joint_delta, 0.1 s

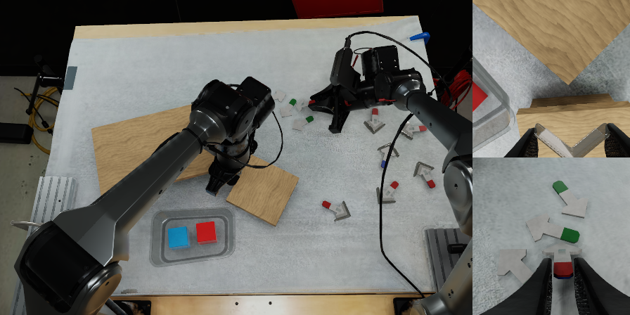R joints 7 117 -74 28 -43 -71, 451 -117 41, 22 71 -67, 96 -29 1, 15. L joints -37 99 -79 76 -1 -107, 275 66 111, 0 0 -100, 87 -50 0, 44. Camera 18 48 837, 36 2 -93, -1 -100 -2

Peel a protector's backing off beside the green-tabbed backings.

R500500500500500500514 L524505542452502526456
